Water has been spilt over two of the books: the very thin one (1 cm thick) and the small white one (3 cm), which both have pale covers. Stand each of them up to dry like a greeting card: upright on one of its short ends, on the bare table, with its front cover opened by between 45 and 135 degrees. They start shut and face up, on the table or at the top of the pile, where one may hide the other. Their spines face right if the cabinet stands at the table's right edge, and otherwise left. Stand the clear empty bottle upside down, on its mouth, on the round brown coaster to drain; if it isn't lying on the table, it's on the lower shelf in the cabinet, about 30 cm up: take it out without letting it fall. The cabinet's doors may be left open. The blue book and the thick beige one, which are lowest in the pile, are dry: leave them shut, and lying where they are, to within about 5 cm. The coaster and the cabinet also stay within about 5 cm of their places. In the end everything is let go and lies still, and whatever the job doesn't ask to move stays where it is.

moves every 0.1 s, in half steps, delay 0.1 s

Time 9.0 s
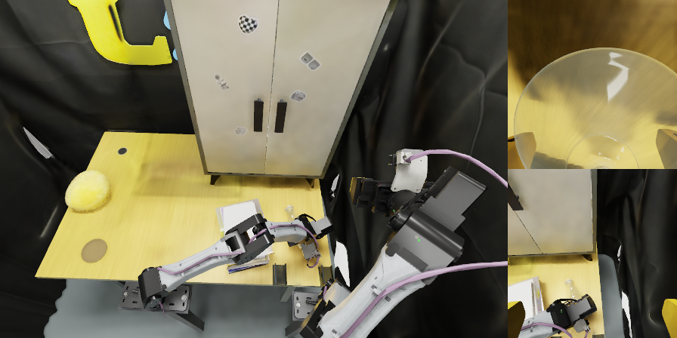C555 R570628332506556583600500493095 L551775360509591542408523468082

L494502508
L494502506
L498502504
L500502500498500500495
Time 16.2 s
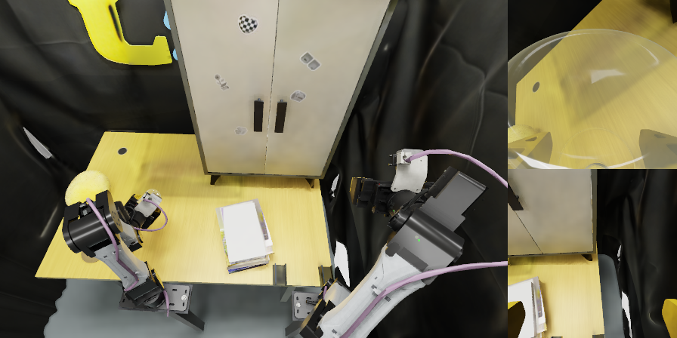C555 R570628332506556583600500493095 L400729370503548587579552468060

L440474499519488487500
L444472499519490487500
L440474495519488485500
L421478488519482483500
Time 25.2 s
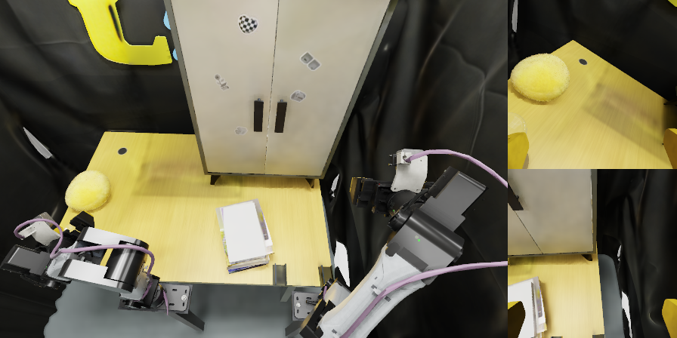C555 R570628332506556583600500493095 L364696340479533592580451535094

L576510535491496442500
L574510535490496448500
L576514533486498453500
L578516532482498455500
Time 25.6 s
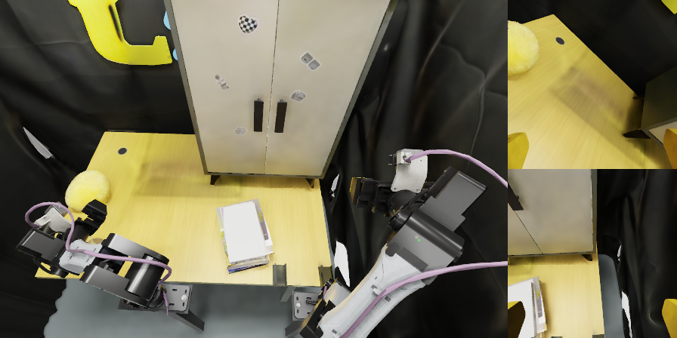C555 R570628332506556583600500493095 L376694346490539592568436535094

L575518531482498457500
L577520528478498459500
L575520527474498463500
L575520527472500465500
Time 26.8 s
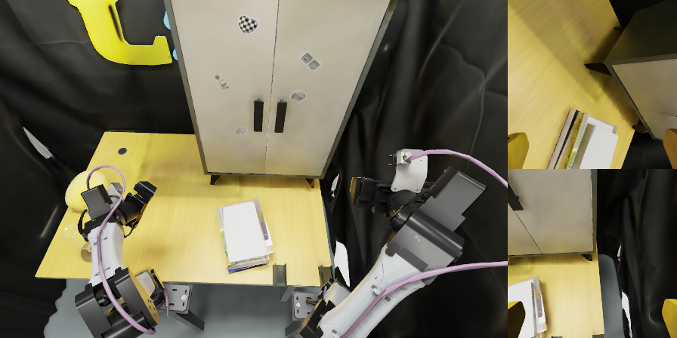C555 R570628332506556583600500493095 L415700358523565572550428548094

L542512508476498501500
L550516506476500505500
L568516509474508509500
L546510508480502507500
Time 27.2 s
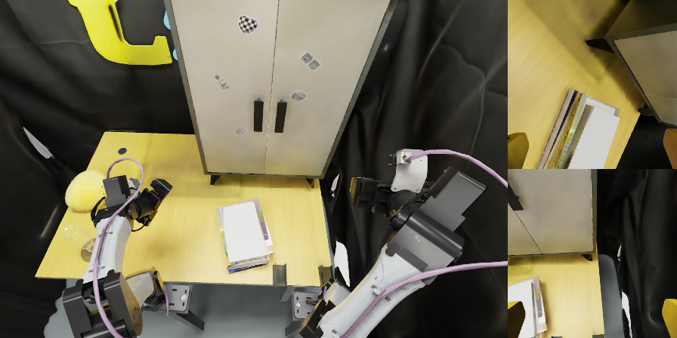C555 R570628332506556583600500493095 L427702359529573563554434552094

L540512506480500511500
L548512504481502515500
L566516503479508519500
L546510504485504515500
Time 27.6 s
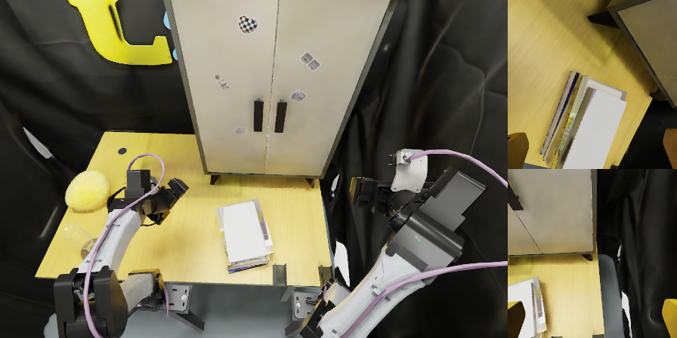C555 R570628332506556583600500493095 L441705359531581550564443552094

L540512500487502517500
L546514496489502521500
L566516495489510525500
L548510498493506520500
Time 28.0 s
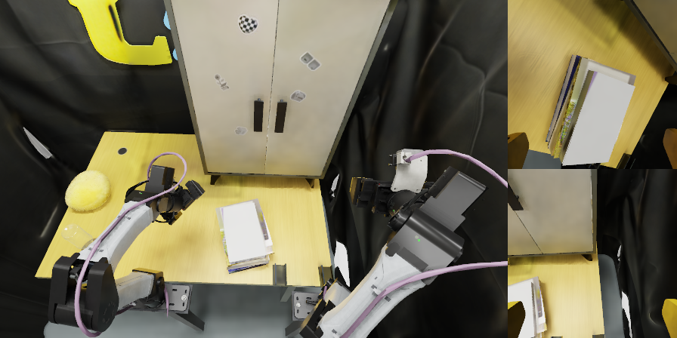C555 R570628332506556583600500493095 L452707357529586542573451549094

L540510498495502522500
L546510494497504524500
L564514489497510528500
L546510494499506522500
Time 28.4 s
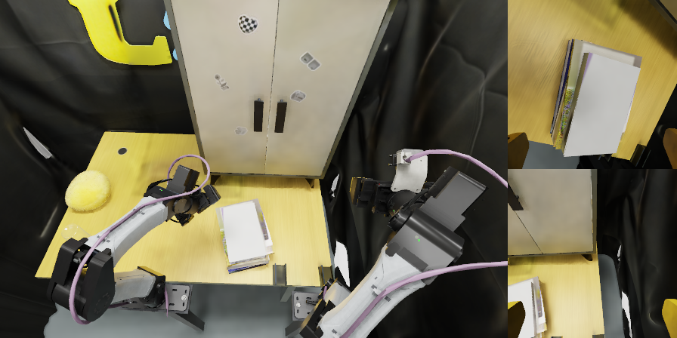C555 R570628332506556583600500493095 L463709354525590537581460542094

L538510492503504524500
L541510488505506526500
L555512483507510528500
L543510488505506522500
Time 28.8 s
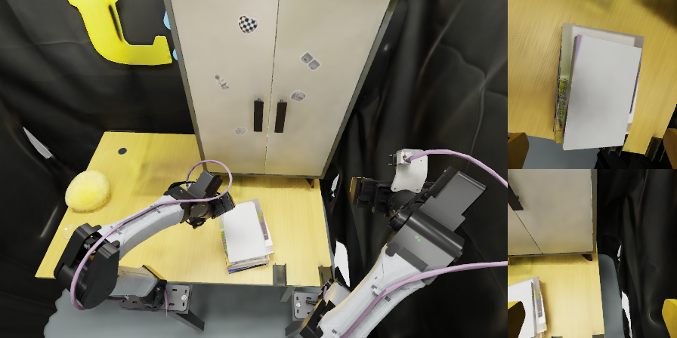C555 R570628332506556583600500493095 L473711350520592535589468533094

L530508493507502520500
L522506495509500518500
L522506495511502518500
L522506493509502516500
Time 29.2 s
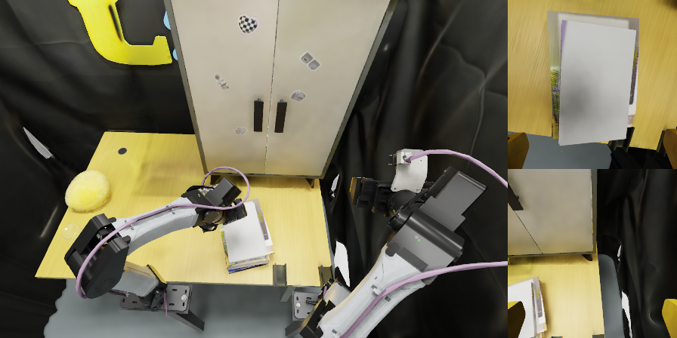C555 R570628332506556583600500493095 L479713348517592535592473528094

L514502499509500514500
L510500504509498514500
L508500504509498512500
L508502502507498512500
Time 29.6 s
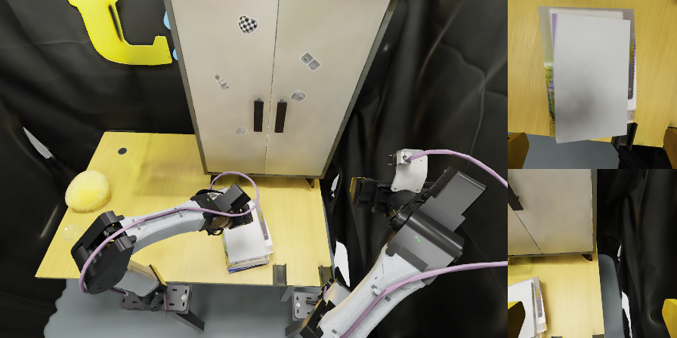C555 R570628332506556583600500493095 L483713345515592537594476523094

L506504502507498512500
L508502502507498512500
L502502504507498512500
L498500506506496510500
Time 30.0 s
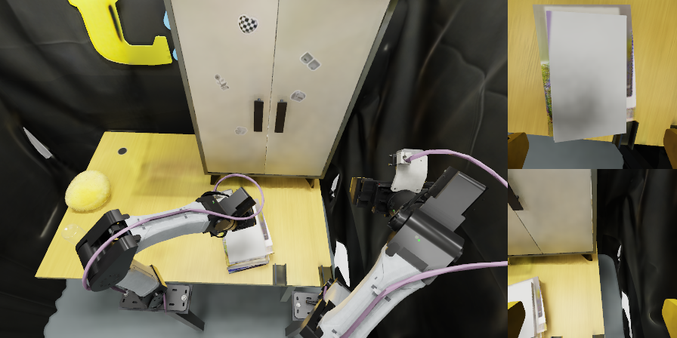C555 R570628332506556583600500493095 L485714344514592537595478521094

L492500508506496508500
L492500510504494508500
L492500508504496508500
L492500508504496508500
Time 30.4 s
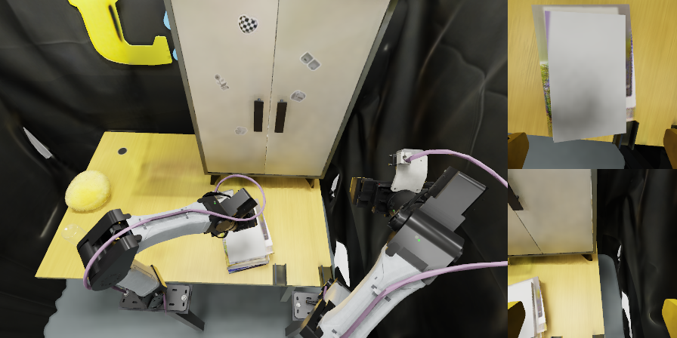C555 R570628332506556583600500493095 L485714344513592538595478521094

L494502506504496506500
L496500504502496504500
hold
hold
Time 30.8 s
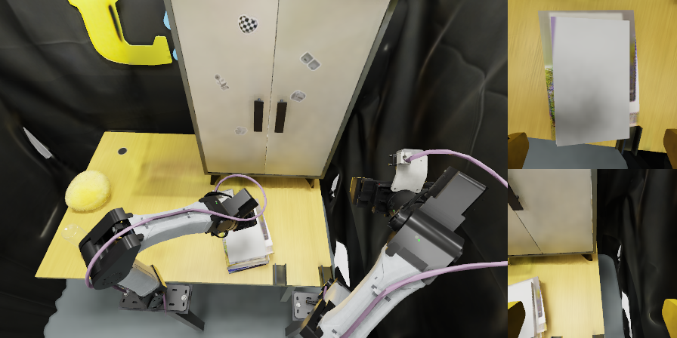C555 R570628332506556583600500493095 L484714345510591539595480523094

hold
hold
hold
L498532504490504498500
L496560510478506495500
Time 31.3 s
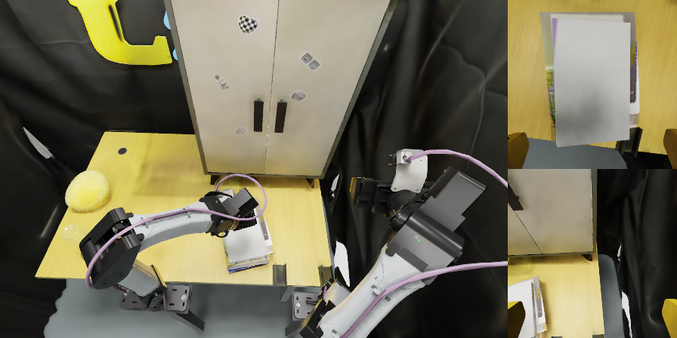C555 R570628332506556583600500493095 L484714345509592539595481523094

L497580512470510493500
L494592510465512490500
L500594504463516486500
L504590500463516484500
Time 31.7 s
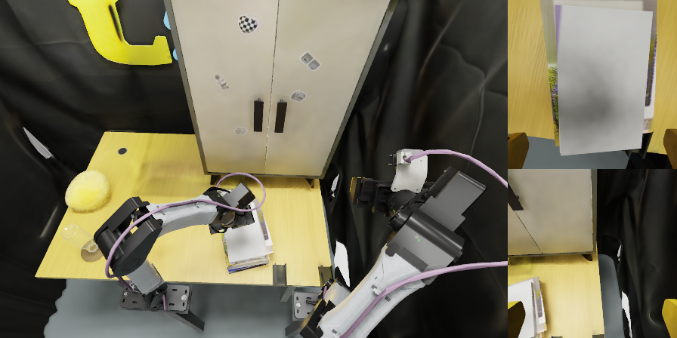C555 R570628332506556583600500493095 L482725349509596527595484526094

L506588500465516482500
L508578500469516481500
L514556499479514483500
L518544499487512485500
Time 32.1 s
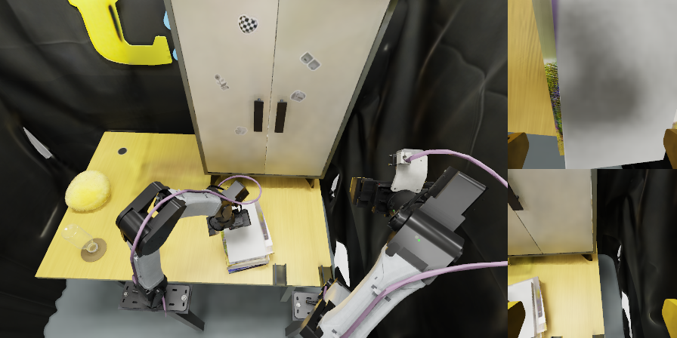C555 R570628332506556583600500493095 L480741349512599507596486525094

L520532503493510484500
L518532505495506486500
L512530503495504488500
L510526502496504490500
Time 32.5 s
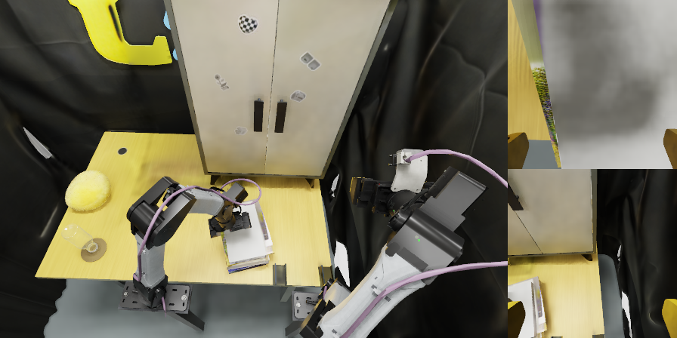C555 R570628332506556583600500493095 L482746349515599505596484523094

L508522500498504492500
L508520500498504492500
L506520498498502492500
L504522496496502494500
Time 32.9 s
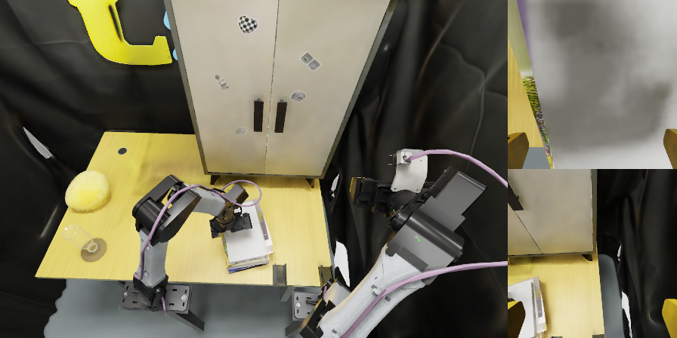C555 R570628332506556583600500493095 L482749350516599505596483522094

L504522494496502494500
L502518492496502494500
L502510492496502494500
L502506492496502494500
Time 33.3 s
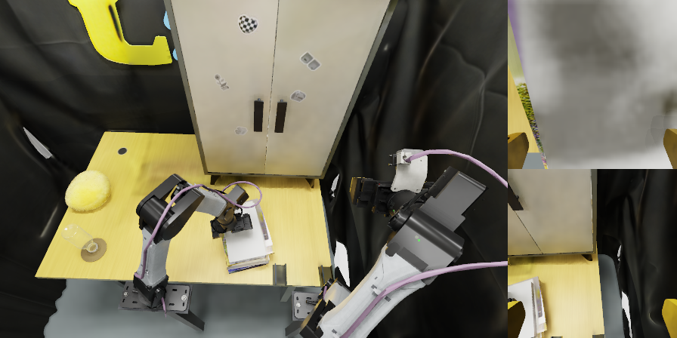C555 R570628332506556583600500493095 L483751350516598505596483522094

L500506490494502494500
L500506490494502494500
L500506490494502494500
L498506490496502496500
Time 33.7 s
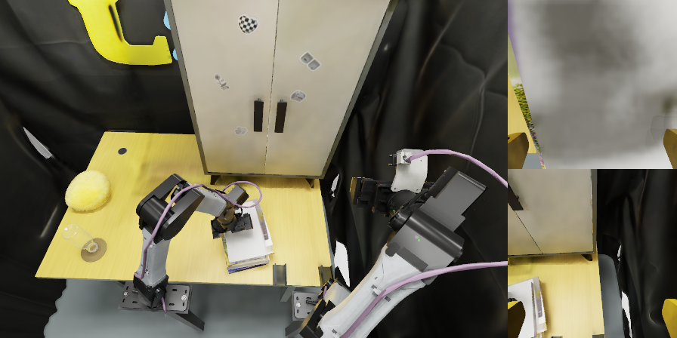C555 R570628332506556583600500493095 L483751350518598505596481522094

L496506490
L496506492
L498504496
hold
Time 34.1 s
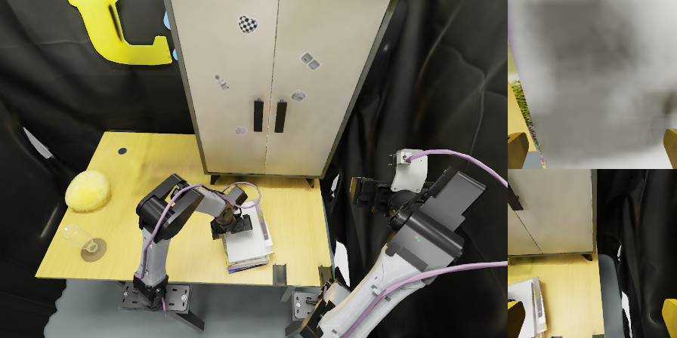C555 R570628332506556583600500493095 L483751349519598503596481522094

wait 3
L516500503
L532500507
L549498512
L561494517
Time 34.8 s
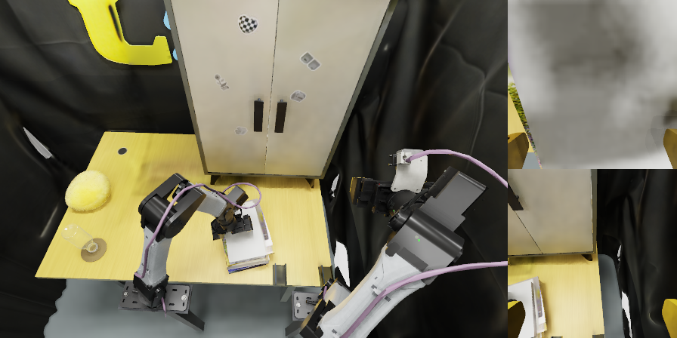C555 R570628332506556583600500493095 L485753350518598502596482522094

L551482514
L551472516504498494500
L549464516506498490500
L547458518506500490500
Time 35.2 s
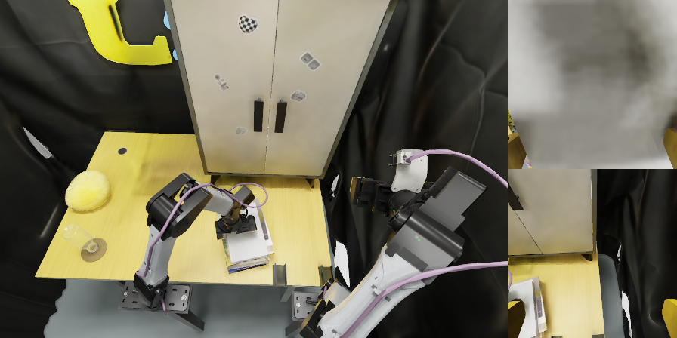C555 R570628332506556583600500493095 L487753350514599501596486522094

L545450518506500490500
L547442520508500490500
L549432520507500488500
L551424522509500488500
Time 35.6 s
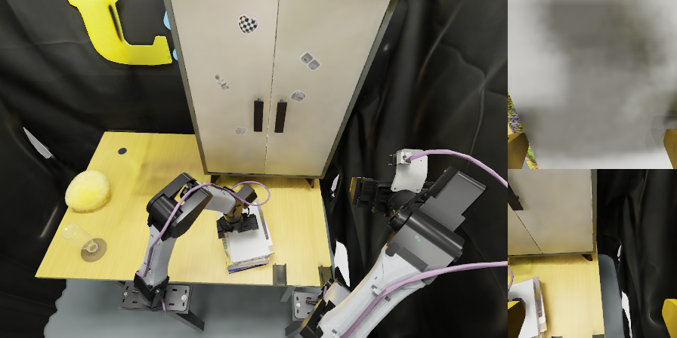C555 R570628332506556583600500493095 L488751350513599499597487523094

L535424518509500488500
L523426515509500488500
L494442508511500485500
L464460502509500488500
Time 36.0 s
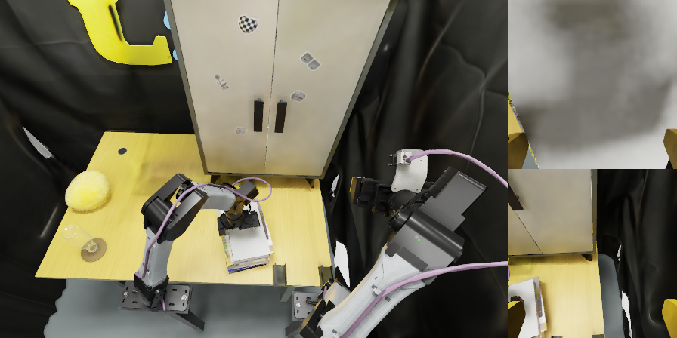C555 R570628332506556583600500493095 L489745350515599500596486523094

L458478494506500492500
L470516499
L496544504506502496500
L508538508506504494500
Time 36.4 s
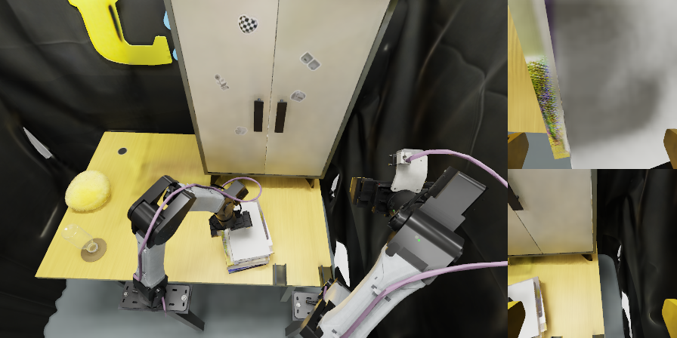C555 R570628332506556583600500493095 L482744349517599501596483524094

L533530513504504496500
L557510519506502496500
L571482525506502496500
L575462527508500496500
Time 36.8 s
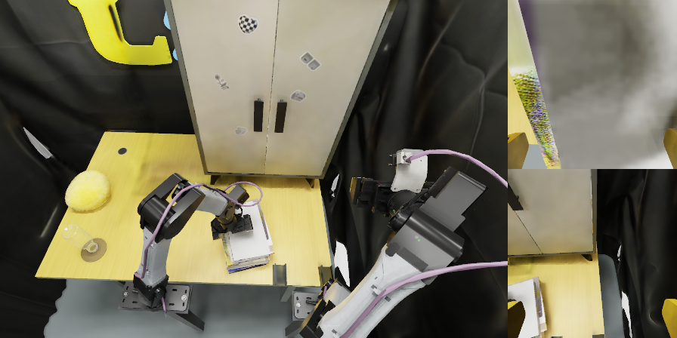C555 R570628332506556583600500493095 L486751350518598501596482522094

L555440520504498496500
L537432510
L547418512
L559402515506498496500
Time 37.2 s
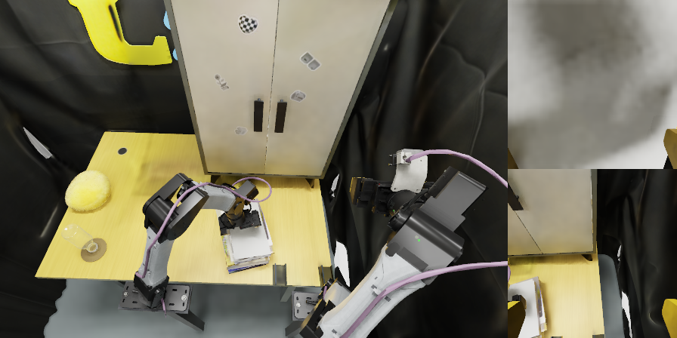C555 R570628332506556583600500493095 L491745351515599500596485523094

L571390517508500492500
L579382520510500490500
L557374515509500488500
L532370509507500488500
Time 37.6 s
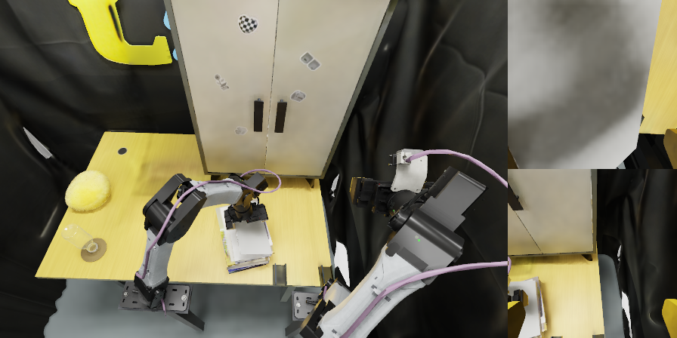C555 R570628332506556583600500493095 L498733354514599500596486522094

L496368508507500486500
L468368505503500484500
L451384522503502472495
L442398543502504462495
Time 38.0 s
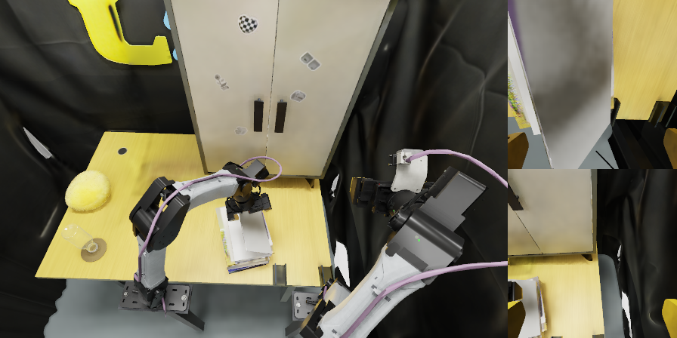C555 R570628332506556583600500493095 L496717356523597503595477523093

L442430551502508452492
L446458547500512448492
L460496538502516448492
L476512537506518448492
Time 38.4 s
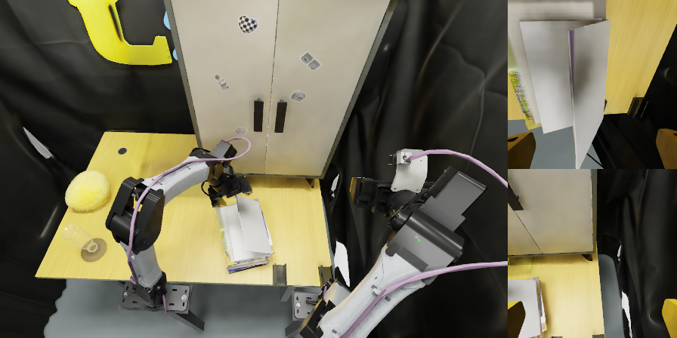C555 R570628332506556583600500493095 L484711365541591503588460527083

L490518535510518452492
L500522534510518457492
L503520530510516465492
L505514526511512469494
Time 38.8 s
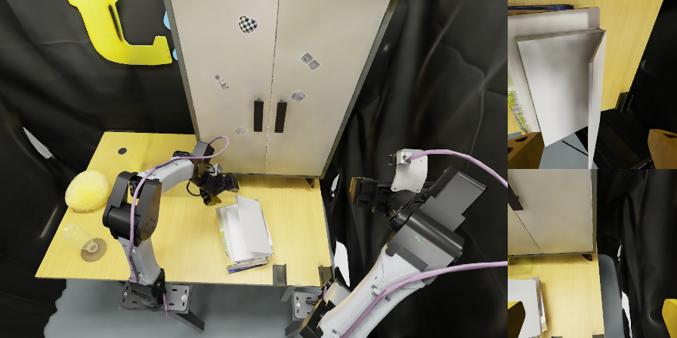C555 R570628332506556583600500493095 L478718371559581500578442524069

L505508520509510474500
L505504516509508478500
L507502514507508482500
L507502512505506484500
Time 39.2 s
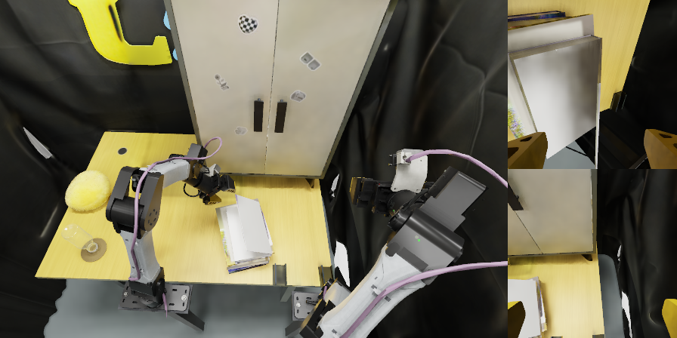C555 R570628332506556583600500493095 L477721373566575501573435521067

L505502512505506486500
L503502512503504486500
L502502510503504486500
L504498508503504488500
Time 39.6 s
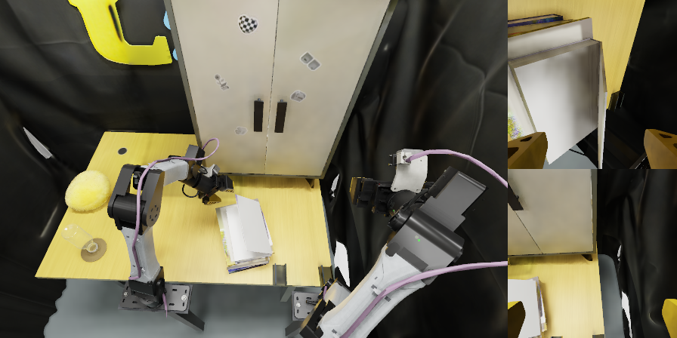C555 R570628332506556583600500493095 L476723374569573501571432520067

L508494506504504490500
L510490504504504492500
L510490502504504494500
L508490502502502494500
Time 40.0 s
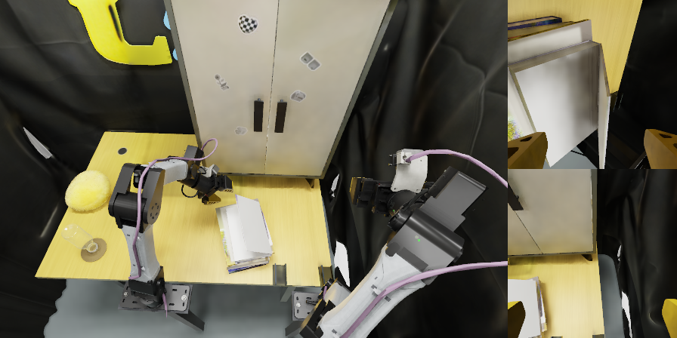C555 R570628332506556583600500493095 L476724375570571501570431519067

L508490502502502494500
L508492502502502494500
L506494502
L504496502
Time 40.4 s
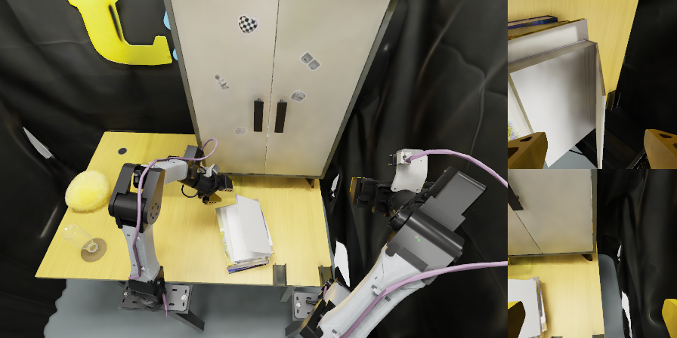C555 R570628332506556583600500493095 L476723375572570500568429518067

hold
hold
hold
L522516503500500504500
L544530504500500506500
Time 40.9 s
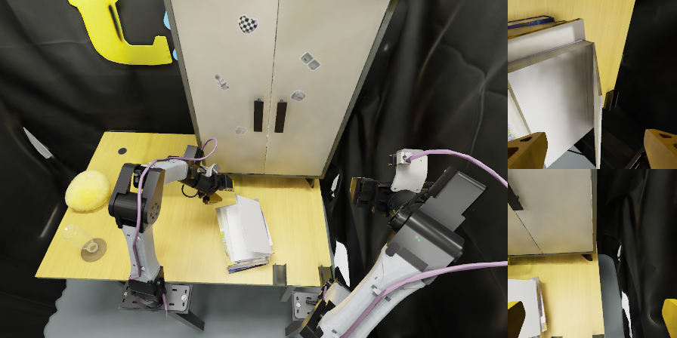C555 R570628332506556583600500493095 L477723375572569501568429518067

L558548503498500508490
L566558503498498508490
L558562509500494508484
L553562518502492506489
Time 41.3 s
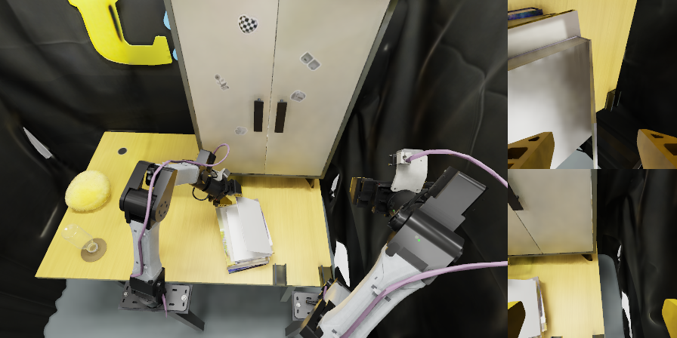C555 R570628332506556583600500493095 L486729373572569497569429516055

L541552518504492506486
L533544517504492506491
L519524517504492506490
L507510516504492506495
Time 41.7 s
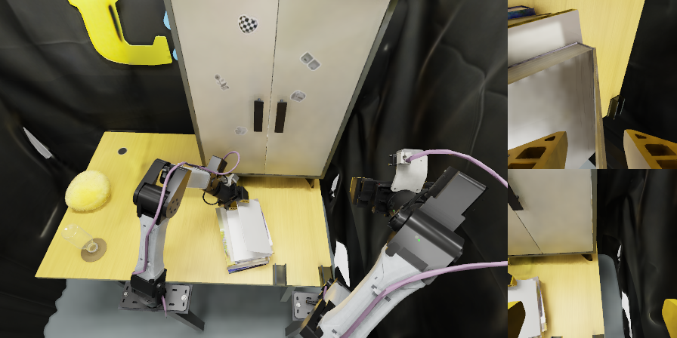C555 R570628332506556583600500493095 L493738374571570496569430517037

L501504514504492506500
L499504512504494506500
L498504510502494506500
L498506508502496506500
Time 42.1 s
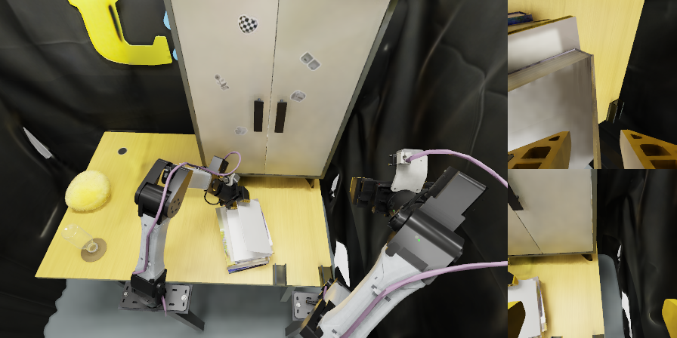C555 R570628332506556583600500493095 L494738375571570499569430517034

L498504504502496504466
L498502504502498502466
L500502502500500502487
hold
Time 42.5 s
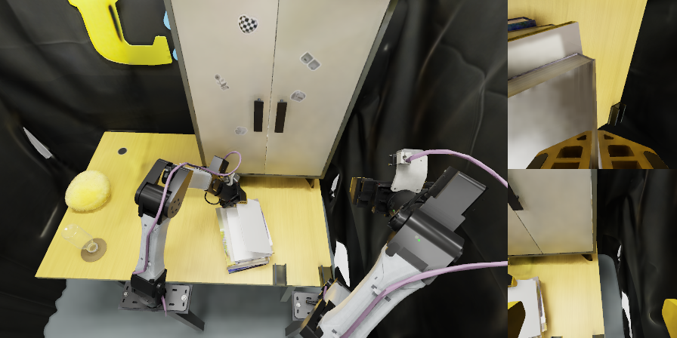C555 R570628332506556583600500493095 L494738375571571500570430517002

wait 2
L498470500504498500499
L496438500510498498499
L484404493522494495499
L473374487536492490499
L465350482547492484499
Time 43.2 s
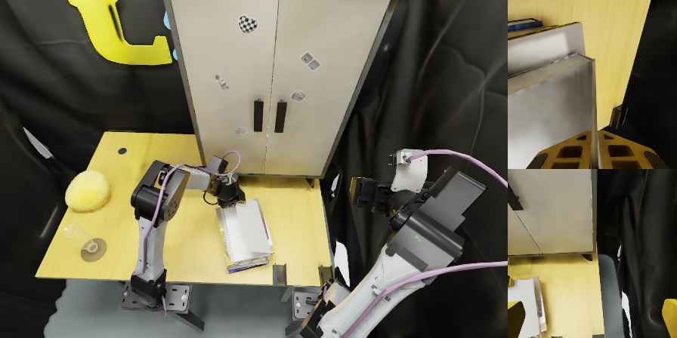C555 R570628332506556583600500493095 L491735374568573504572433517002

L465344484557492479499
L459346488561492479499
L458346496565490479499
L456340502571490481499
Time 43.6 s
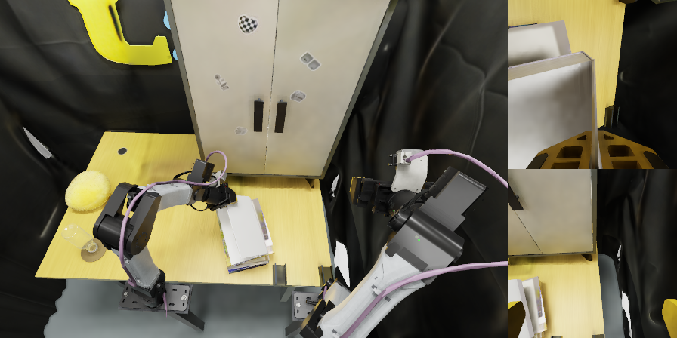C555 R570628332506556583600500493095 L484718366569569521569428509002

L456332510579488480499
L473358525569494483499
L473350529573494483499
L471342521577494482499
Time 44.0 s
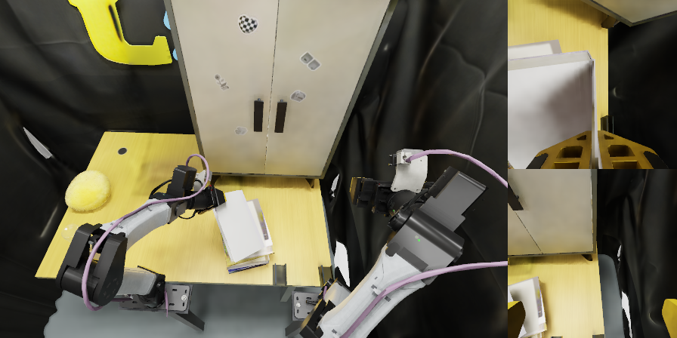C555 R570628332506556583600500493095 L476704362568562539567426501002

L454334508579490482499
L469352513569496485499
L465350518569494487499
L455370522562492489499
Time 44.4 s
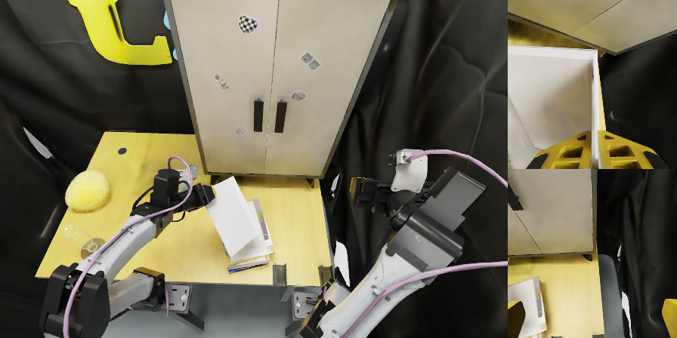C555 R570628332506556583600500493095 L467691362564550558566426490002

L439376523562490491499
L445384525558492493499
L447396530554492498499
L449404532548494500499
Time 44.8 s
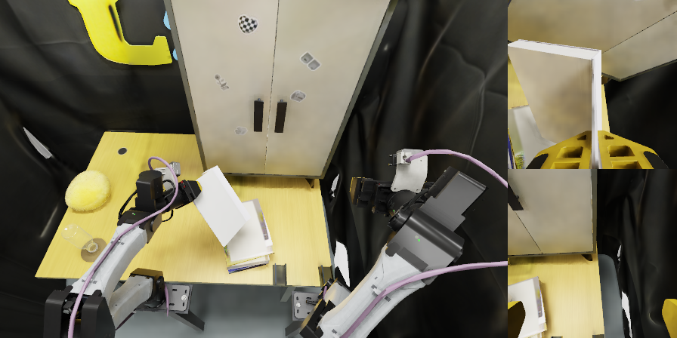C555 R570628332506556583600500493095 L456687364556545570568427493002

L440410537548492502499
L457406532548498502499
L460406534548500504499
L456406538550500506499
